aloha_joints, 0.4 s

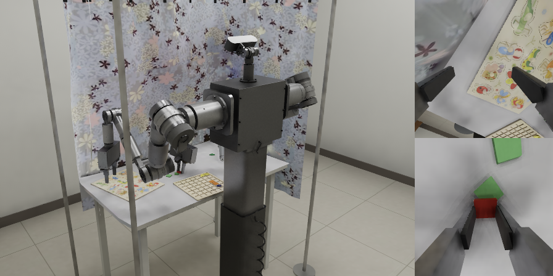R joints 152 -104 -138 -55 38 98 -53, 453 31 16, 10 13 -99, 97 21 12, 23. L joints -119 -101 92 -105 14 133 -38, 467 428 100, 3 2 -100, 65 -76 0, 80. Camera -1029 1088 868, 72 -61 -34, -64 -76 0
[-2.080, -1.767, 1.608, -1.839, 0.246, 2.324, -0.662, 1.00, 2.652, -1.819, -2.405, -0.958, 0.659, 1.705, -0.925, 0.29]

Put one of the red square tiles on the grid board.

[-2.080, -1.767, 1.608, -1.839, 0.246, 2.324, -0.662, 1.00, 2.677, -1.814, -2.378, -1.029, 0.670, 1.790, -0.896, 0.19]
